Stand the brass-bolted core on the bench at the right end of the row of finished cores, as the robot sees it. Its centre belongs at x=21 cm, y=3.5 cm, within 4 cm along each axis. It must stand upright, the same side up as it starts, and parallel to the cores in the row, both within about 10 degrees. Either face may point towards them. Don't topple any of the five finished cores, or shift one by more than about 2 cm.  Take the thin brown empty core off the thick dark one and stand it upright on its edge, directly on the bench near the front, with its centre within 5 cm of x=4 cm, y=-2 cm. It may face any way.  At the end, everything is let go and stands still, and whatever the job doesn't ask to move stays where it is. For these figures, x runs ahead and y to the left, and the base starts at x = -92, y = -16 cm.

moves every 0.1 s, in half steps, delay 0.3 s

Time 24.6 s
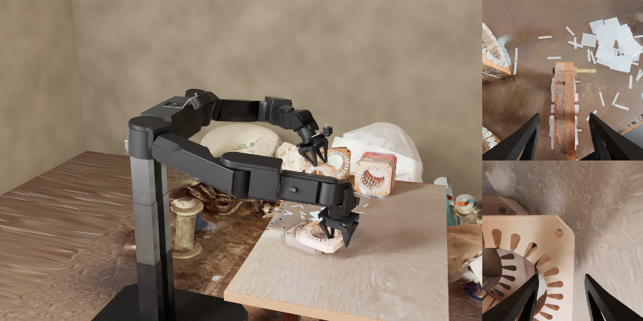C520 R571692608510599510577499436049e494627603 L571671716538584462429500429054e532635808

L502522495
L501516497
L501510497
L499510498
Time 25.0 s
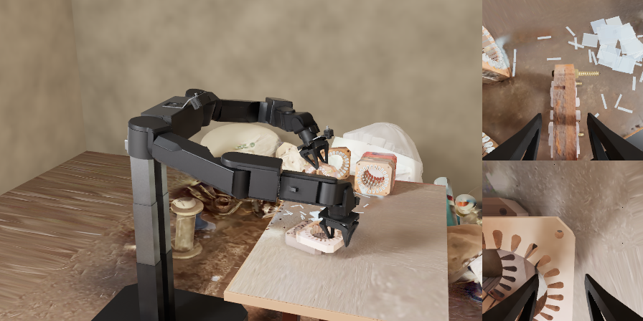C520 R571692608510599511577499436049e495627603 L572673715538584462429501430050e533636807

L499510498
L499510498
L499506498
hold
hold
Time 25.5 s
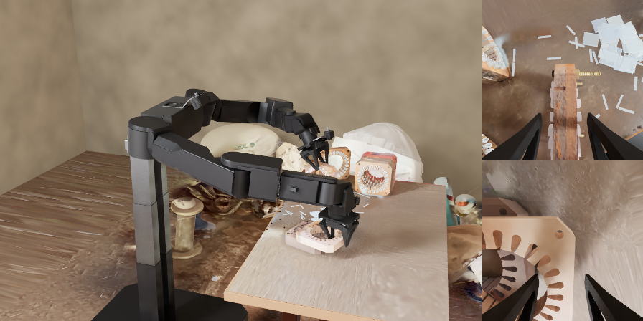C520 R571692608510599511577499436049e495627603 L572674714538584462429501430050e533636807

hold
R500500500500500500460 L500502500500500500460
R500500500500500500460 L500502500500500500460
R500500500500500500466 L500500500500500500465
R499500498501502502477 L500500500498500501479
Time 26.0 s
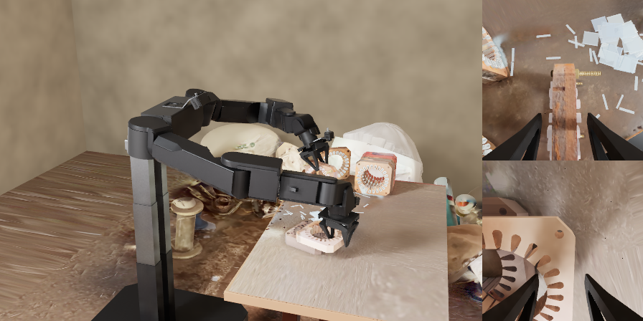C520 R571692608510599511577499436029e495627603 L572674714538584462429501430028e533637806

R499500498501502502477 L500500500500500500479
R501500502500500500477 L500500500500498500478
R503490501 L500492500
R500480500 L500484500
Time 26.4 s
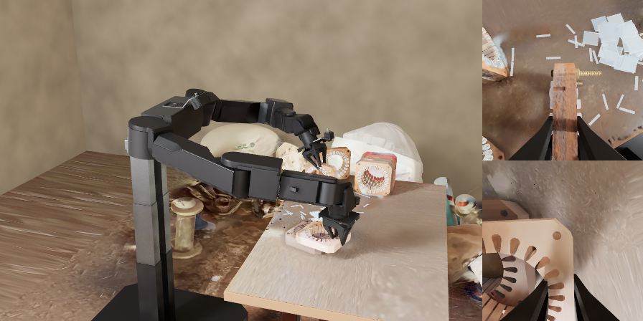C520 R571692609510599511577500436023e495627603 L572674714538584462429501430022e533637806

R503456501 L500464500
R504432501 L500450500
R511424501502500493490 L503444497
R518416498502500489490 L509440495494500494490
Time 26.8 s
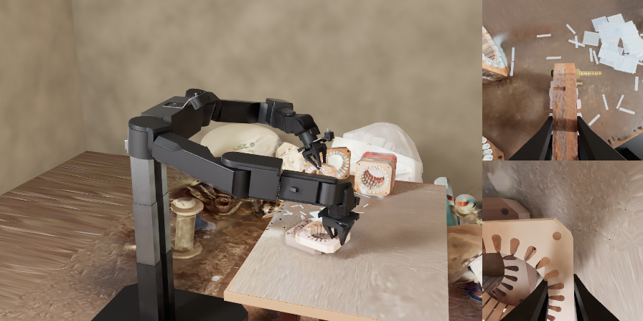C520 R569692608506599510577501436023e495627603 L571674715537585463429501430022e533636806

R519424493502502489490e496450499 L512442492492500490490
R516438492502502489490e496456499 L514444491492500488490
R513450487499502490490 L514444491492500488490
R511456490501502491490 L514444491492500488490
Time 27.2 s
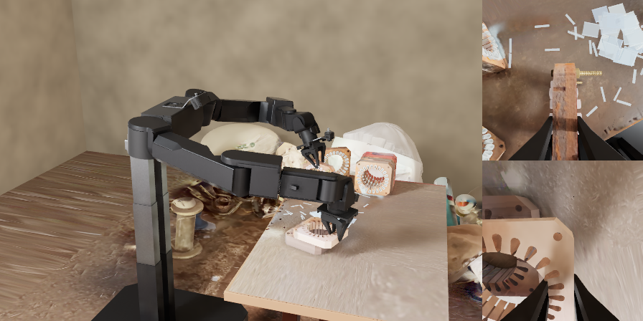C520 R569687610505599511577503436023e495625603 L570673716533588466429499429022e533635806

R512456492501500491490 L514444491492500488490
R514454493501502491490 L516444490492500488490
R514458493501502491490 L512454492492500490490
R509470497502502493490 L506472494496500493490
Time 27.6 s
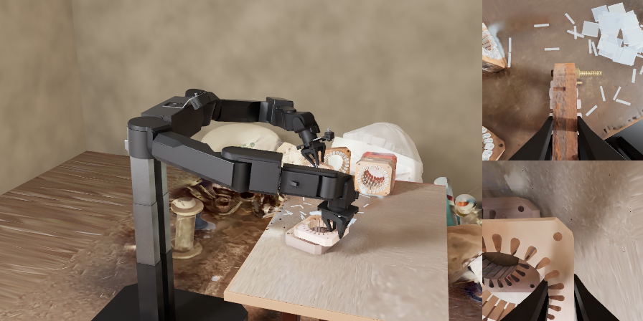C520 R569686609505599510578502437023e495622603 L570672716533588466429499429022e533635806

R504486499 L501488497
L497494499
R499502504 L499496498
R500502506 L499496498
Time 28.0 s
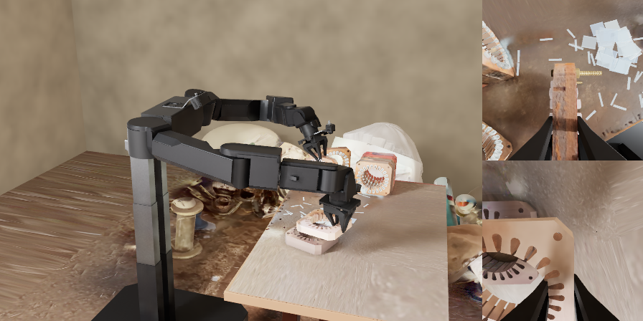C520 R571681608509599509576499435023e494620603 L572667715537585463429500429022e533633806

R502502506 L502496499
hold
hold
R501502504
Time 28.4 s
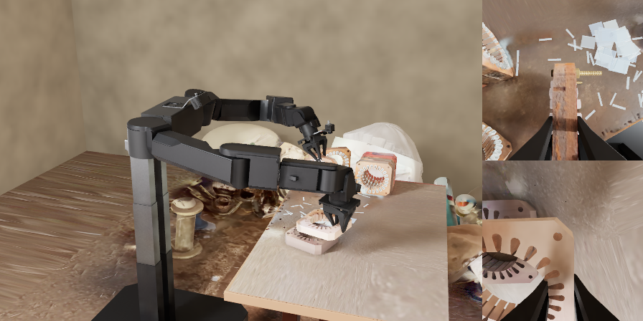C520 R571681608509599510577499436023e494620602 L571667715537585463429500430022e534633806

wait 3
R501500515498496494490 L512500498500494500490
R501498527496494489490 L523498499500486500490
R494488551491488480490 L546500493500474500490
R492480562488486470490 L563502493500464500490
R487476549494484481490 L543508496503478501490
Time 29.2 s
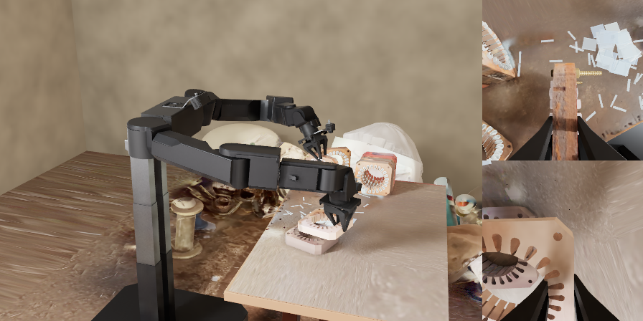C520 R572681611513599509577496436023e492620601 L573666714539585464432500427022e535633804

R490468558495484480490 L542510498503480503490e517478469
R505458558490490470490 L552510499503468503490e521474457
R496460544490488476490 L548506498504474499490
R494460557494486477490 L550504498504480499490
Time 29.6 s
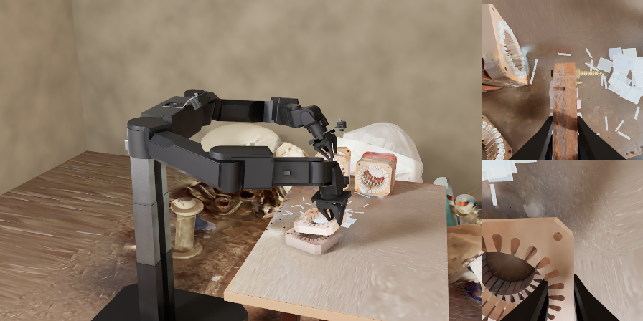C520 R571681621527596505578481441023e486620595 L582665712545584471447499415022e539632797

R503454556489488468490 L557512499503478503490
R498458543491490475490 L552512499503480501490
R494460555493488475490 L559510501504488499490
R502456554489490468490 L568512500504494501490e509488471
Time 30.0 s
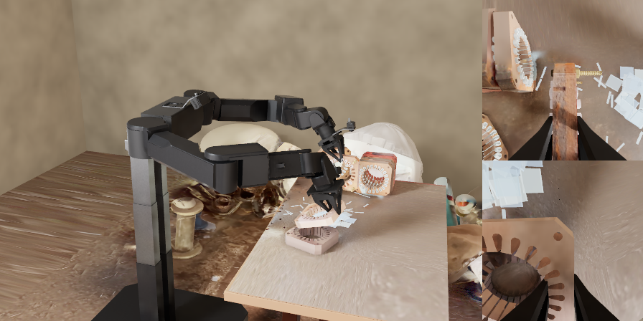C520 R571676630544590500577463448023e484619593 L592665710549585479462500408022e542629790

R497462547494490477490 L559512501503492501490
R494468557494488477490 L559512505503492501490
R502464561489488468490 L566514502
R499474553494490477490 L554512502
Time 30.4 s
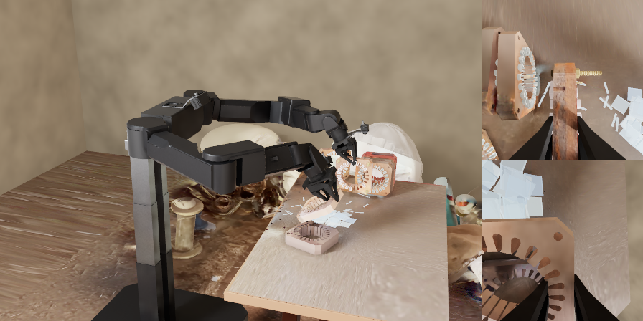C520 R570671641557582499574449455023e483619592 L603667708551584482466500406022e545629783

R493482572494486477490e514526510 L539512508501494502490
R498478579491486469490e522532516 L532516506
R497486565497488480490 L525514504
R494484574494486477490 L512524504
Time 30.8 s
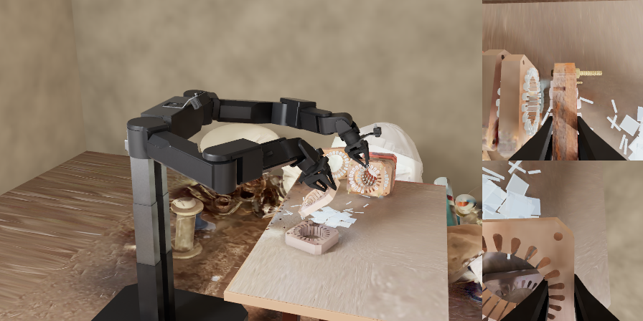C520 R571665648571570496564433464023e484620593 L612669707551585483466501406022e546629778

R500478574490488465490 L504534505
R496492556495490480490 L499532504
R488508570494486483490 L499532504
R494506574489486470490 L501530504
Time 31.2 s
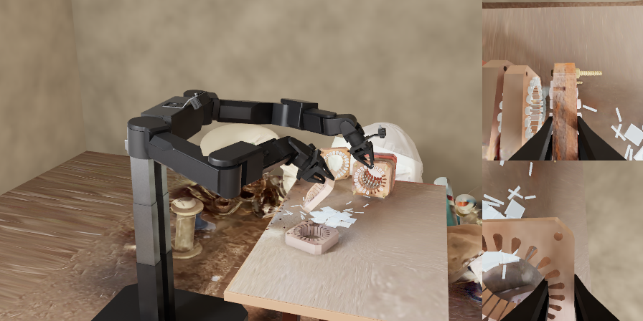C520 R572660659584555497551419471023e488624596 L615671707552584483467501405022e546630777

R495506559493490479490 L499524504
R488506570493486481490 L497526503
R493496577491486469490e530542536 L498530505
R495498559495490479490e522536528 L498532505
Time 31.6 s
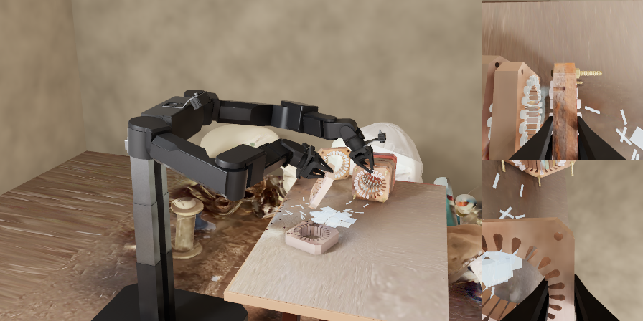C520 R571661670590543500542412479023e492628601 L616674707552584483468501405022e546632777

R490506569498488482490 L496532506
R495492572493488468490 L494532506
R496492556497490478490 L494532506
R493504566495490480490 L494522508
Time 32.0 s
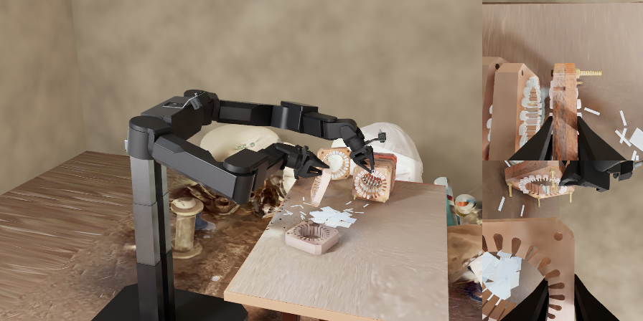C520 R571661680596528504528405488023e497633606 L616674707552583482468500405022e546632777

R494506570492490471490 L494512508
R494506557495490480490 L494510508
R494516561498492488490 L496510508
R495512565499496485490e521542550 L498510507
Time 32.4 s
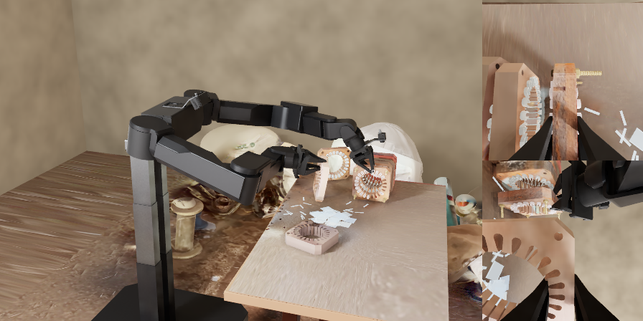C520 R571660691599510509510401495023e501637613 L616674707552584482468500405022e546632777

R496510561501496489490e518538545 L498510507
R493516566504496494490 L498510507
R493510566504496492490 L498510507
R496504556502496495490 L500510506
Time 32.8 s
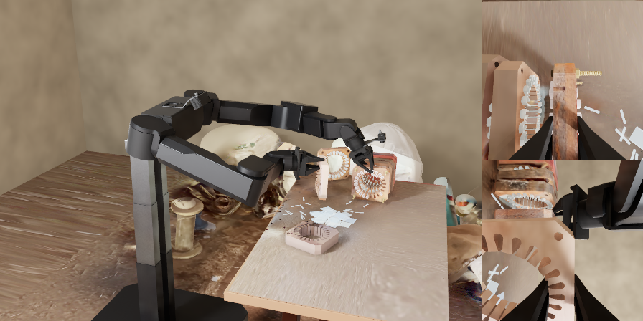C520 R570665702599505512505400498023e506642622 L615674707551584483468500405022e546632777

R490514546 L499510504
R490516539 L499508504
R492524532 L499508503
R491526529 L499508503
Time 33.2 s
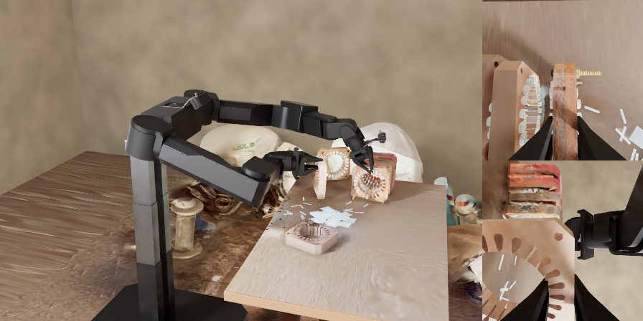C520 R571667710599504513505400498023e508646629 L615674707551584483467501405022e546632777

R490524520502498495490 L499508503
R491520518502498495490e496536512 L498508501
R489516518e495532510 L499506503
R489520517 L498506501
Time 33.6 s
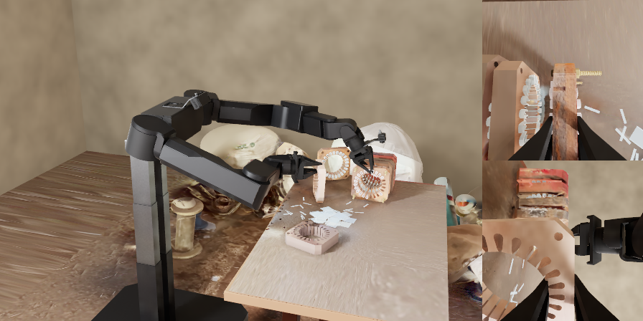C520 R571672711599503511504400498023e508649631 L615674707551584483467501405022e546632777

R489526517 L498506501
R487524517 L498506501
R487522517 L498506501
R485516518 L498506501
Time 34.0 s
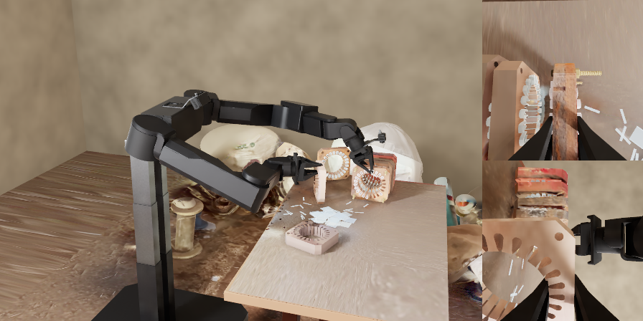C520 R571672711599502512502400498023e508651631 L615674707551584483467501405022e546632777

R487510517 L498506501
R485506518 L498506501
R488506515
R487504517
R487504517
R487504517
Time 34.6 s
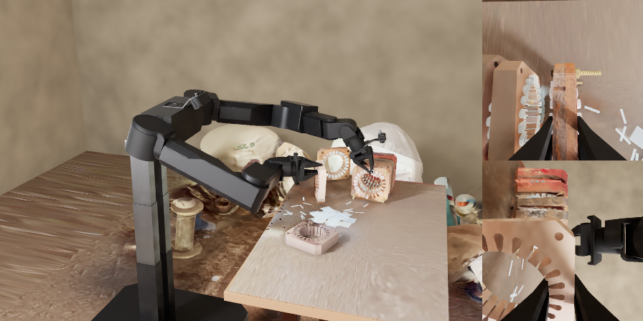C520 R571672711599502512502400498023e508651631 L615674707551584483467501405022e546632777

R487504517
R487506517
R487506517
R486506515
R489506512
R491506510
R495506504
